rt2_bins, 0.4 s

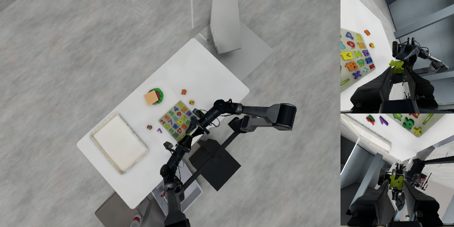R 195 10 203, -3 95 -31, -89 -16 -42, 33. L 186 32 197, 26 -95 -16, -26 -23 94, 33. Camera 290 79 943, 9 -8 -99, -66 -75 0

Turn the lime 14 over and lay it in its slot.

0 128 128 128 128 129 127 187 128 128 128 128 128 128 183
